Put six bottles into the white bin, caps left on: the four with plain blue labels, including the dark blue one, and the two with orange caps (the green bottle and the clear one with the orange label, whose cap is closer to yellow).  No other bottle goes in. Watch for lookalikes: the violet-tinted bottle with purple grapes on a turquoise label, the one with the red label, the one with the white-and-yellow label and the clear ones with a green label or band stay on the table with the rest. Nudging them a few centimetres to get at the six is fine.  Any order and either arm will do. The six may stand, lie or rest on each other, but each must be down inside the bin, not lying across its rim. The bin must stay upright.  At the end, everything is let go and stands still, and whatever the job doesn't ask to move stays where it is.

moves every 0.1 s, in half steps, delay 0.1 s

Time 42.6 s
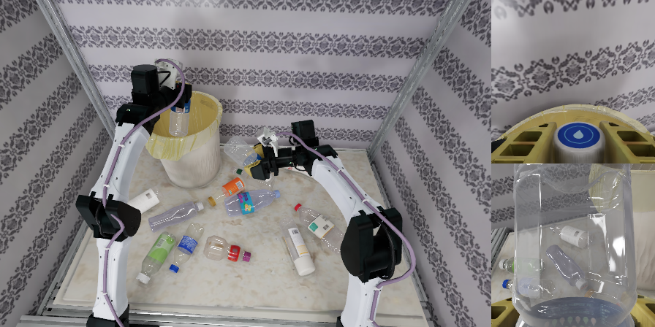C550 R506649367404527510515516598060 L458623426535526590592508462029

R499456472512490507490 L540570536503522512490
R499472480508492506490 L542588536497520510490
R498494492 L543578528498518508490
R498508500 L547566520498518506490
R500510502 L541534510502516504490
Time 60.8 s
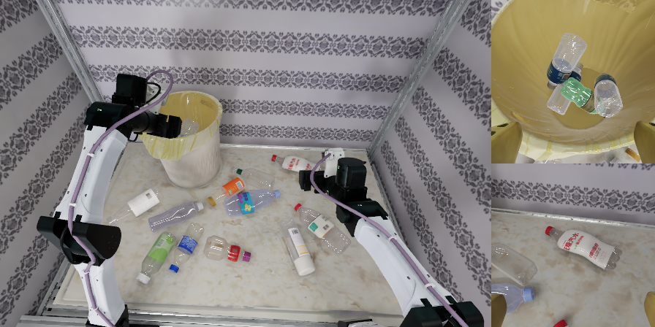C550 R564657365494547588600497508092 L444633392513570570597504477078

L500502504
L500504502
L498506502
L498506502
L500506502
L500506502
L498504500
L501512480492502500500
L504520460486502501500
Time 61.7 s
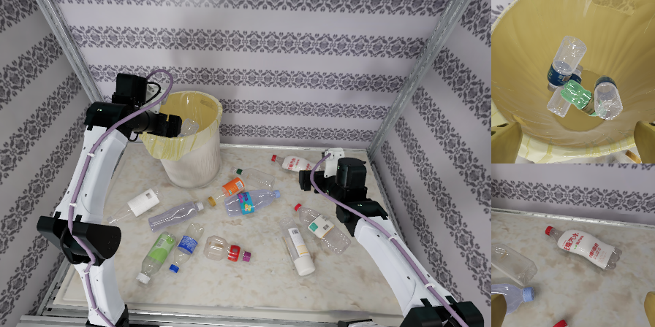C550 R564657365494547588600497508092 L444634392513570570597504477078

L510544419472506501500
L516550381464510502500
L525566359458512500500
L529582354452514500500
L531608364448514501495
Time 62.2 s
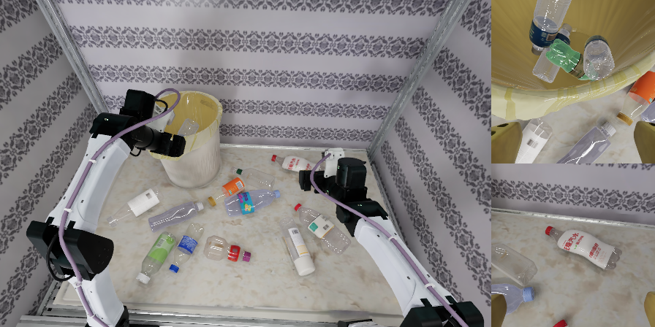C550 R564657365494547588600497508092 L448648375515584552596501471078

L534626374444514499495
L532636380442514499494
L532632384444512499500
L531614392450512496500
L529602404456510496500
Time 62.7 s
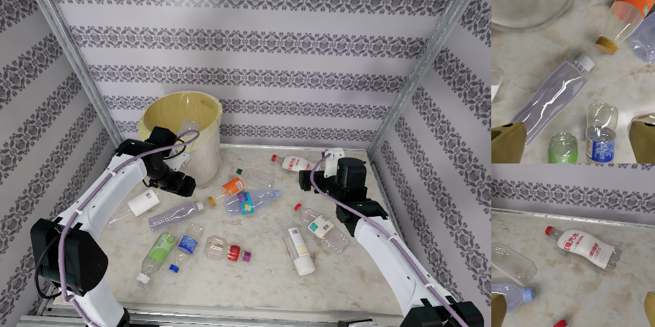C550 R564657365494547588600497508092 L454675355517596520593491463072

L524580423466508496500
L523570437470506495500
L518554451476504495500
L512544459478502497500
L507532470482500499500
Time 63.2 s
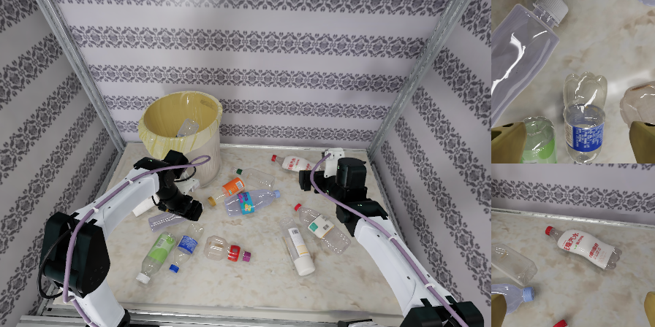C550 R564657365494547588600497508092 L458690342519598501590483460072

L503522476484498499500
L501514478486498501500
L499512478486498501500
L497512476486498501500
L497512476486498501500
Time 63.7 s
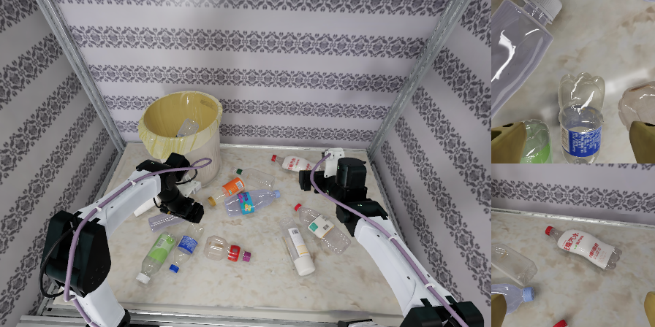C550 R564657365494547588600497508092 L459692342520598501590482460072

L497512478486498503500
L497508484490500502500
L497504484492500502500
L497500486494500502500
L497498488
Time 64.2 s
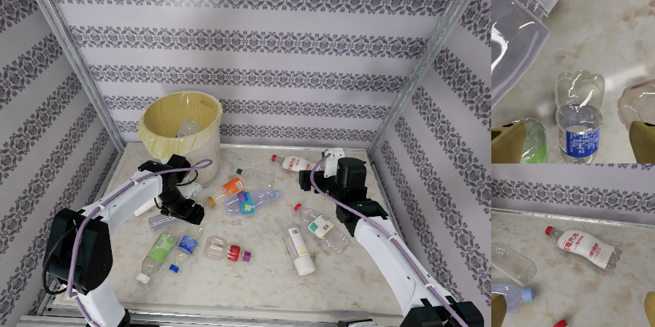C550 R564657365494547588600497508092 L459693341520598497590480461072

L498498492
L498498496
hold
hold
hold
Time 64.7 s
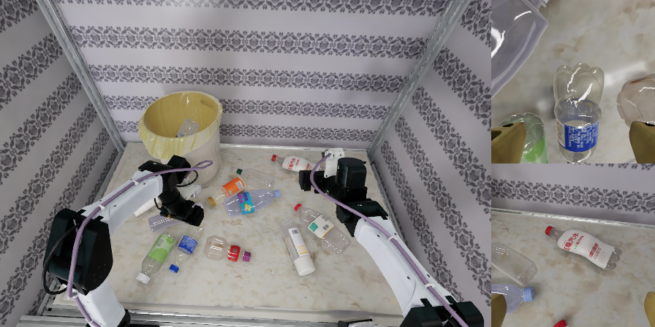C550 R564657365494547588600497508092 L459693340520598495590480462072

hold
L502520504
L506540506
L512570505502502498500
L521588513506502498500
L525588519510502496500
L527578525512500495500
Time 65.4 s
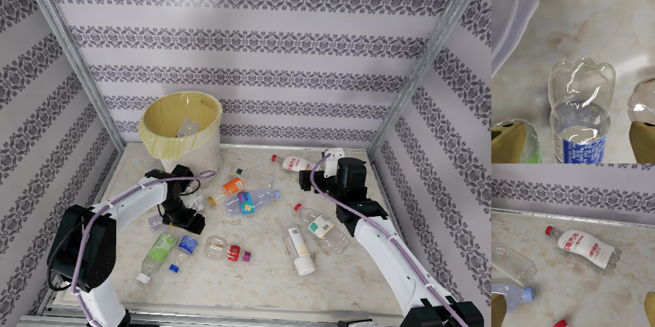C550 R564657365494547588600497508092 L460705335518598490590480462072

L524556531514498493500
L522544533514498493500
L516526531514498495500
L513516525512500495500
L511508521510500496500
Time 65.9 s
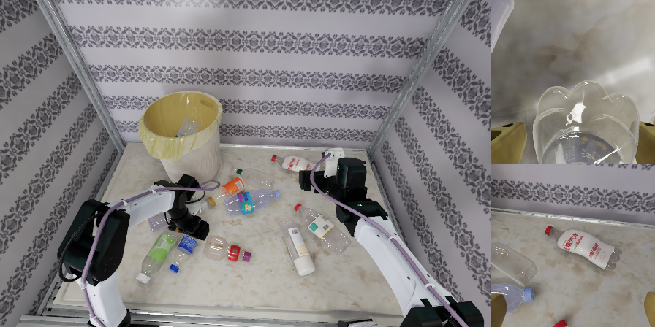C550 R564657365494547588600497508092 L462713337519598493590480461072

L507508518508500498500
L505508516506500498500
L505508516506500498500
L505508512504500498460
L502506508504500498460
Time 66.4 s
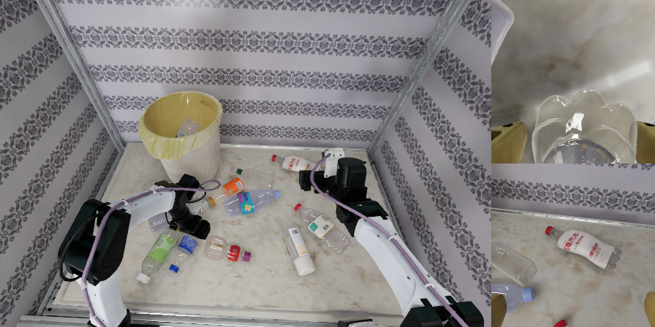C550 R564657365494547588600497508092 L462713338519598494590480461063

L500502506502500500460
L500502504502500500460
L500502504502500500460
L500502504
L500502504
L500502504
L496480504
L492460506
L491424510504498498490
L491388514506498498490
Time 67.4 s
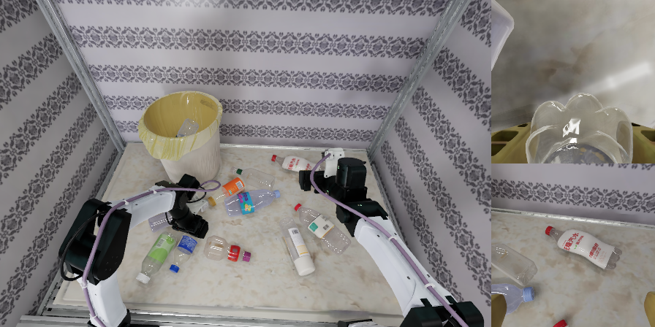C550 R564657365494547588600497508092 L463713339520598495590480461054

L487344529516492493490
L484310533526488491490
L478292539533482486490
L474290541537478486490
L470298546539474484490
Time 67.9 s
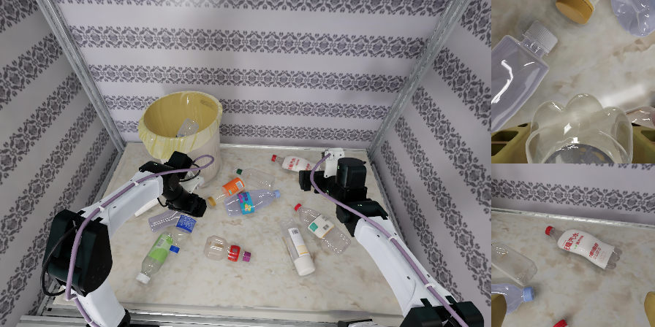C550 R564657365494547588600497508092 L463685351527595516591480463054

L468302548543474484490
L464302550545472482490
L463298554549472482490
L461292556553470479490
L461292556557472479490
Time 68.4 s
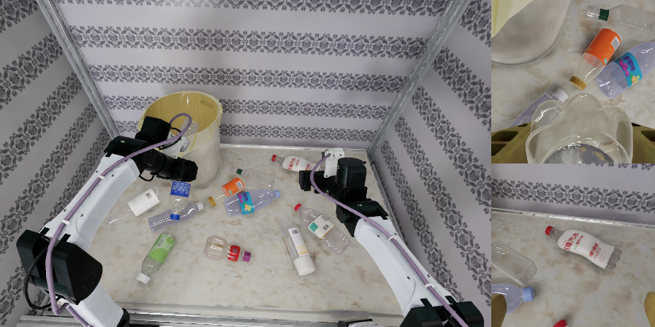C550 R564657365494547588600497508092 L460653366533582546593478472054

L457294560557470479490
L455294568561470479490
L454296584565470477490
L455312596563468477490
L453332604561468479490
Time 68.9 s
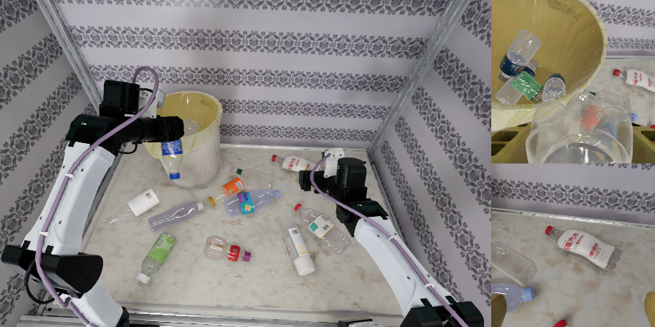C550 R564657365494547588600497508092 L454619381534557575594473478054

L453340604561470479490
L452368613559470483490
L448388621559470485490
L456444620546470494490
L460486618534472498490
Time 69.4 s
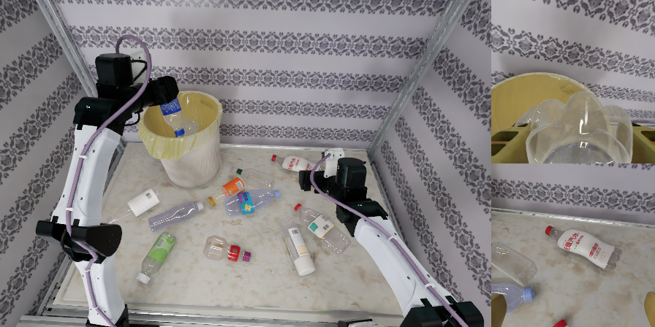C550 R564657365494547588600497508092 L450606404527533590594470483054

L469522598520476505490
L474538583512480507490
L481558565503482512490
L487576561497484514490
L493594554491486518490
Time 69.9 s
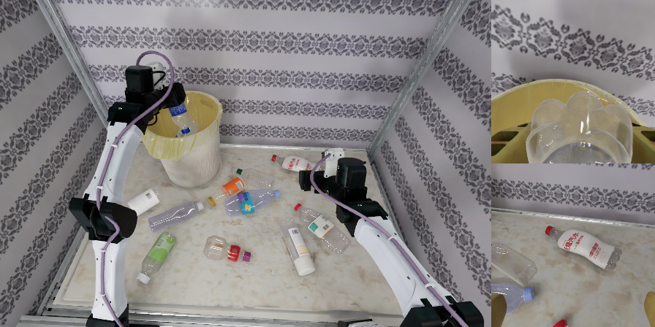C550 R564657365494547588600497508092 L447626423517538591596473493054

L496608548487488521490
L502596538487490519490
L503582528489492519490
L497556518493492516490
L492536508495494514490
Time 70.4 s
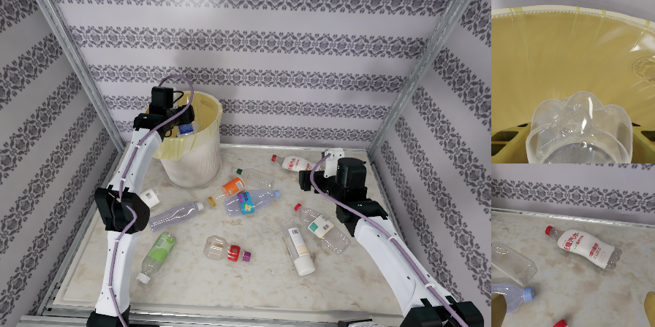C550 R564657365494547588600497508092 L449658432509555583598481501054

L488500503501494512490
L488480501504494510490
L490470498506496508490
L492466498508496508490
L492468496508496506490
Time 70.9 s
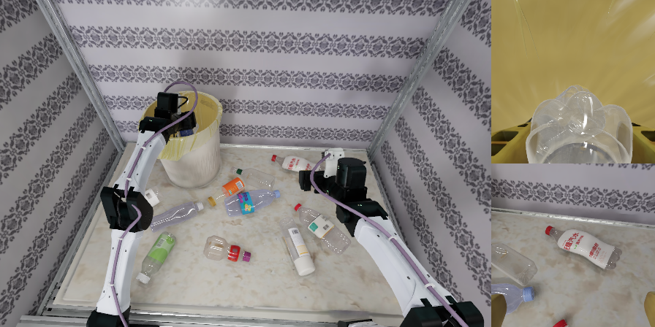C550 R564657365494547588600497508092 L448662433507557582599484503054

L492468496508496506490
L494466498508498506520
L498442498514500501520
L498440498514500499518
L500446498512500499500
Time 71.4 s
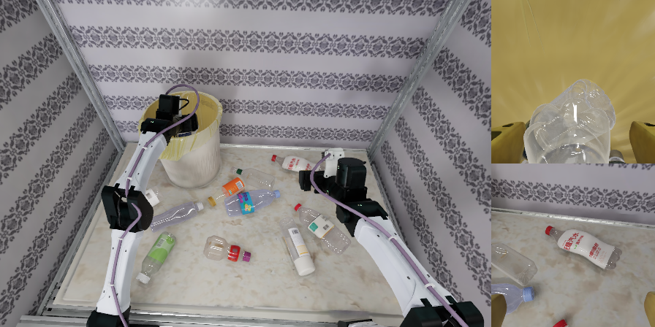C550 R564657365494547588600497508092 L447664433504558581599487504072

L500458498510500500500
L502478500
L504478492
L507478484498504502500
L510460465496506504500
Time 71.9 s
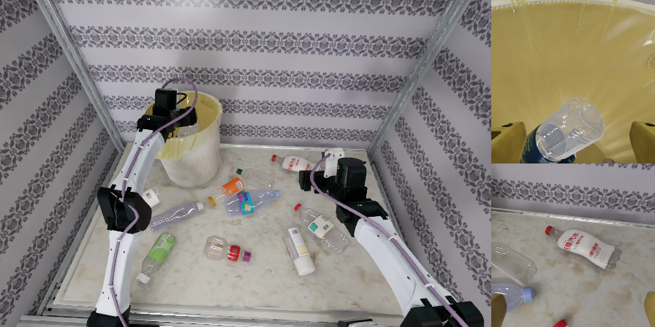C550 R564657365494547588600497508092 L447656432504553585599486503072

L513436447496510508500
L514416419495514510500
L513402401493516512500
L504422382485518515500
L498456372473522519500
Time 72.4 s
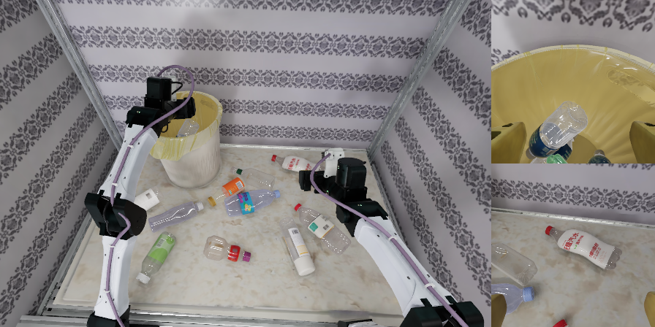C550 R564657365494547588600497508092 L450632419507547588600492496072

L485514369459520520500
L480554371449520519500
L479586391445518517500
L482588413449516513500
L487582447458512508500
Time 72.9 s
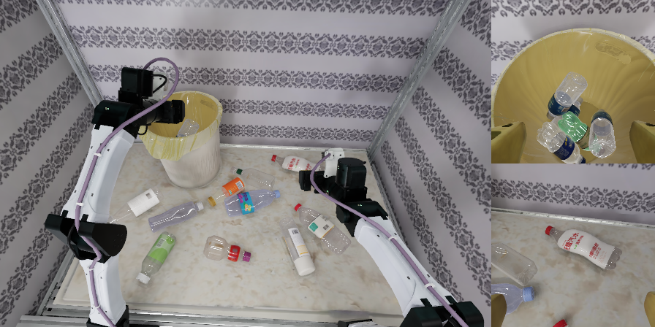C550 R564657365494547588600497508092 L447625397510559580599502487072

L488576469466508504500
L491564482472504501500
L493556486476502499500
L493548488480502499500
L494544490482502499500
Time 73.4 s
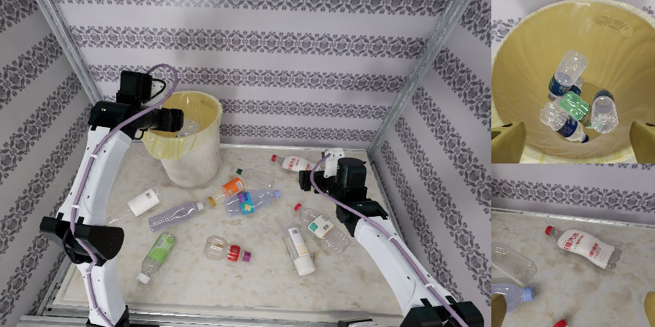C550 R564657365494547588600497508092 L446629393510565575599503484072

L494542492484502499500
L496534494486502499500
L500522498492500498500
L502512502
L502508504
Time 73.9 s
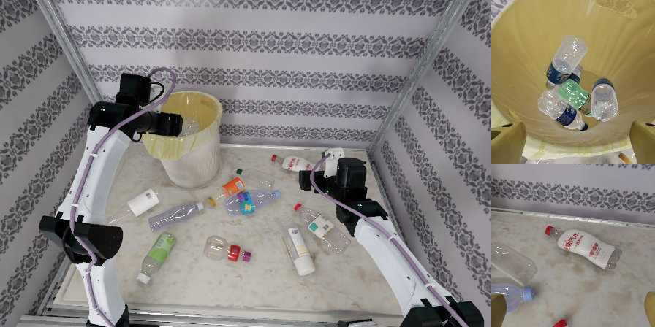C550 R564657365494547588600497508092 L445633392511570571599501484072

L502508504
L502504504
L502500506
L502496506
L502496504
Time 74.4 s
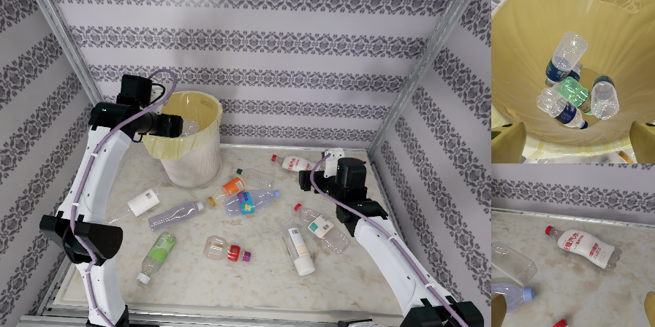C550 R564657365494547588600497508092 L445634392511570570599501484072

L502496504
L502496504
L502496504
L500496504
L500496504
L500496504
L500496504
L500498504
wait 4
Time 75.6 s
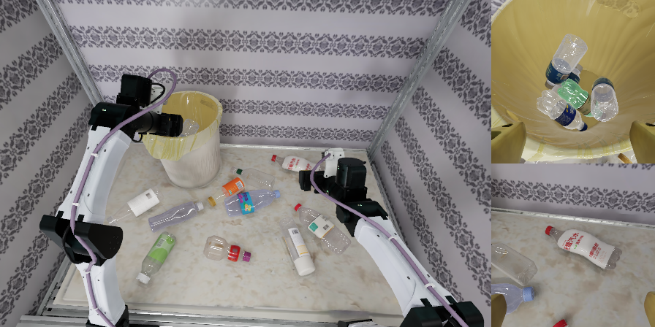C550 R564657365494547588600497508092 L445634392511570571599501484072

hold
L505506482496504504500
L510510465492508506500
L519526431485516513500
L529524400483524517500
L538530384481532521500
L542538386483538521500
L543568406479540521500
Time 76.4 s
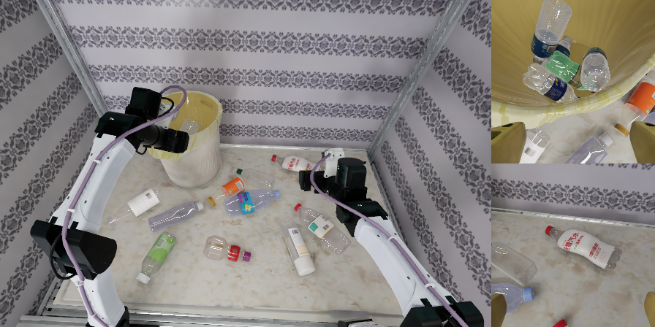C550 R564657365494547588600497508092 L451644378513579559596505471072

L548594426477542521500
L556612451479546521500
L562618461481550519500
L565616475485552515494
L565620487487552513494
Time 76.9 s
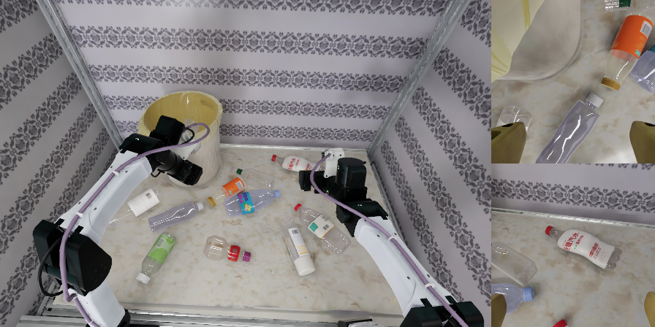C550 R564657365494547588600497508092 L461666367515590542584511447071

L560626497487548511500
L554630499487546511500
L546610498488540509500
L540590498492536506500
L532566494494530504500
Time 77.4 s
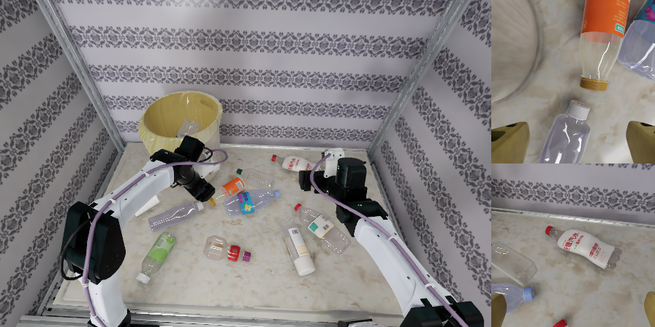C550 R564657365494547588600497508092 L469687368518593532569512428068

L526556491492524502500
L515542487492518502500
L511532483490512502500
L507526480490510502500
L505524478490510502500
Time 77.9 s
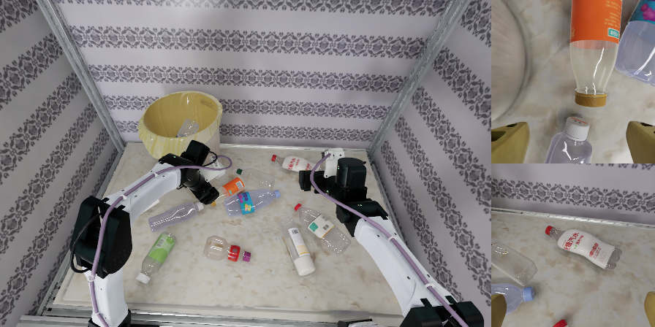C550 R564657365494547588600497508092 L471691370519593532564513424068

L505524478490508502500
L505524478490508502500
L503522480490506500500
L501518484492504500500
L497510488494502500500
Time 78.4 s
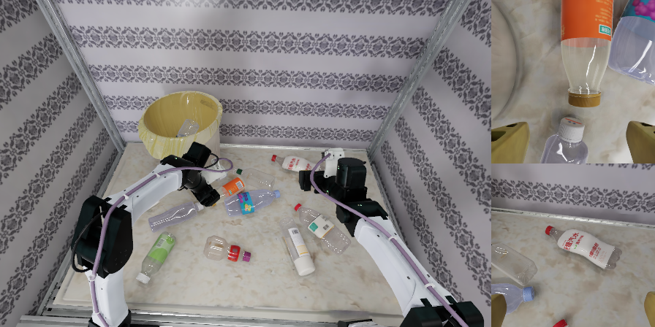C550 R564657365494547588600497508092 L472694368520594529561511422068

L498504492
L496502494
L496502494
L496502496
L496500496
L496500496
hold
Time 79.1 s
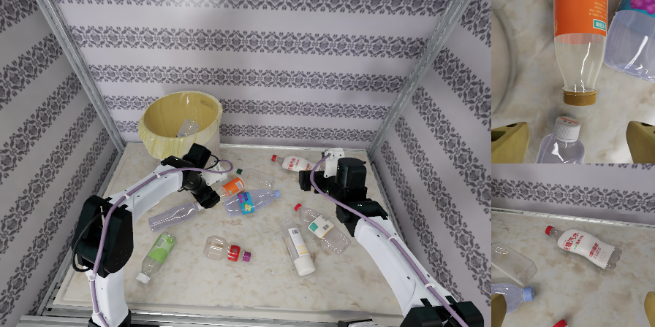C550 R564657365494547588600497508092 L472694367520594528561510421068

hold
hold
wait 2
L506518508
L515536513500502500500
L517566519
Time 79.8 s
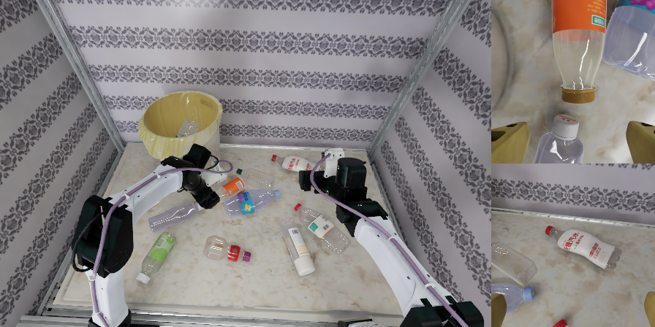C550 R564657365494547588600497508092 L472696366520594526561509421068

L519588527
L519586529
L522572535510502496500
L522546537514502495500
L522530535514502493500
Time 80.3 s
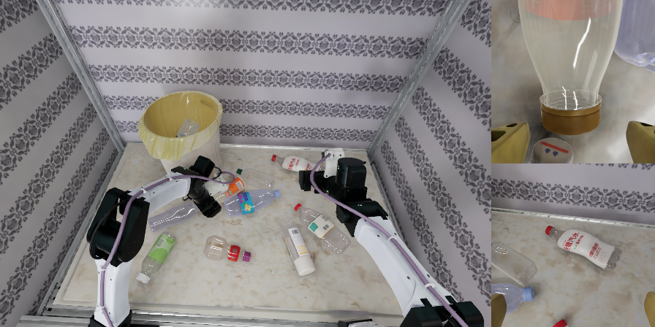C550 R564657365494547588600497508092 L472713367518596521560507421068

L519514529514502495500
L517506525512502495500
L515502521510502496500
L515502517508502498500
L513502515508502498500
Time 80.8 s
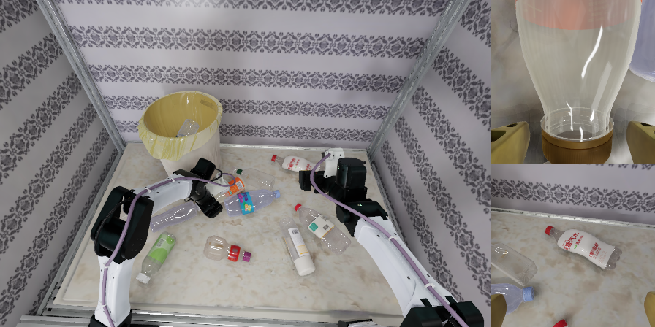C550 R564657365494547588600497508092 L473715369519595524560508421068

L513502515506502498500
L511500513506500498460
L506498510504500498460
L504494510504500498460
L502494506504500500470
